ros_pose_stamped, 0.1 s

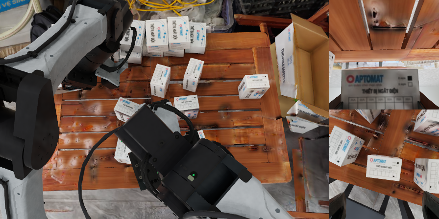R 201 -4 145, 29 17 -94, 45 -90 -2, 77. L 376 243 68, -10 61 -78, -99 -14 2, 50. Camera 100 -15 703, 32 3 -95, 10 -99 0
right_pose: {position: {x: 0.2014, y: -0.0037, z: 0.1446}, orientation: {x: -0.960, y: -0.224, z: -0.161, w: 0.049}}
right_gripper: {position: 0.0770}
left_pose: {position: {x: 0.3762, y: 0.2432, z: 0.0676}, orientation: {x: -0.711, y: 0.622, z: 0.253, w: 0.209}}
left_gripper: {position: 0.0504}

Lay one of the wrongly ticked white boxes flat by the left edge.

right_pose: {position: {x: 0.1982, y: -0.0023, z: 0.1195}, orientation: {x: -0.972, y: -0.171, z: -0.161, w: 0.026}}
right_gripper: {position: 0.0775}
left_pose: {position: {x: 0.3752, y: 0.2512, z: 0.0555}, orientation: {x: -0.705, y: 0.616, z: 0.267, w: 0.229}}
left_gripper: {position: 0.0092}
